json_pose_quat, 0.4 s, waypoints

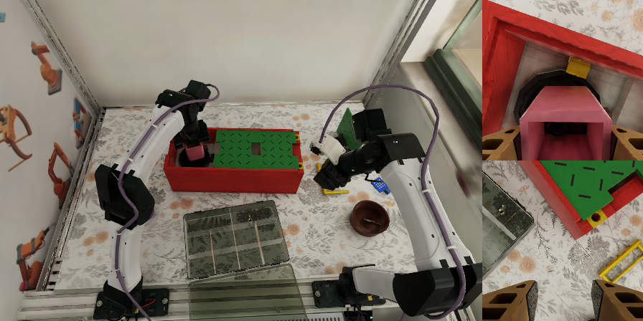R 265 -225 236, 31 38 -87, 77 -64 -1, 39. L 437 138 164, 28 5 -96, 26 -96 3, 54. Camera -102 16 879, 54 -3 -84, -5 -100 1
{"right": {"position": [0.265, -0.225, 0.236], "rotation": [0.110, -0.878, -0.408, -0.225], "gripper": 0.039}, "left": {"position": [0.437, 0.138, 0.164], "rotation": [0.006, -0.981, -0.133, -0.145], "gripper": 0.054}}

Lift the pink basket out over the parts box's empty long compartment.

{"right": {"position": [0.264, -0.225, 0.237], "rotation": [0.109, -0.878, -0.408, -0.224], "gripper": 0.040}, "left": {"position": [0.429, 0.142, 0.186], "rotation": [0.019, -0.982, -0.135, -0.134], "gripper": 0.013}}
